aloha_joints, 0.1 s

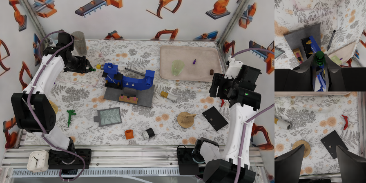R joints -22 55 61 -52 -13 -13, 240 -374 232, 70 -6 -71, -9 -100 0, 63. L joints -4 94 84 -54 4 -82, 389 229 186, 42 -12 -90, 88 -17 43, 14. Camera -172 7 954, 49 -2 -87, -1 -100 2
[-0.078, 1.647, 1.461, -0.941, 0.066, -1.437, 0.15, -0.389, 0.952, 1.057, -0.911, -0.219, -0.219, 0.66]

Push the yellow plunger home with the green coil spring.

[-0.089, 1.610, 1.477, -0.909, 0.044, -1.444, 0.00, -0.389, 0.952, 1.057, -0.911, -0.219, -0.219, 0.65]
